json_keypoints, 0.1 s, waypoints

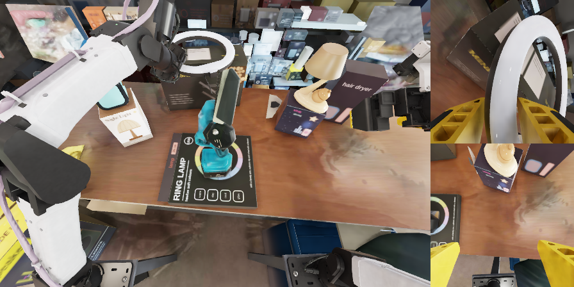R 275 -358 300, 47 -1 -88, -2 -100 0, 94. L 561 106 243, 76 -8 -65, 53 -51 68, 37. Camera 63 -7 548, 54 -2 -84, -2 -100 1
{"right": {"points": [218.6, -356.3, 405.4, 276.2, -300.6, 299.4, 274.5, -414.6, 299.9]}, "left": {"points": [469.9, 114.9, 321.1, 575.8, 91.3, 262.4, 545.8, 120.4, 224.1]}}

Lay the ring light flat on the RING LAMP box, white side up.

{"right": {"points": [218.6, -356.3, 405.4, 276.3, -300.6, 299.6, 274.6, -414.5, 300.0]}, "left": {"points": [449.5, 120.4, 374.5, 551.7, 105.4, 312.6, 542.2, 115.0, 297.9]}}
